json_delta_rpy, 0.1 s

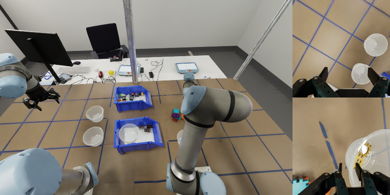R 594 -510 77, -9 -31 -95, -25 -91 33, 34. L 425 472 348, 4 2 -100, 52 -85 0, 90. Camera -48 -67 901, 67 -4 -74, -6 -100 0

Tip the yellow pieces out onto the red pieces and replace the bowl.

{"right": {"position": {"x": -0.5, "y": -1.5, "z": -4.1}}}
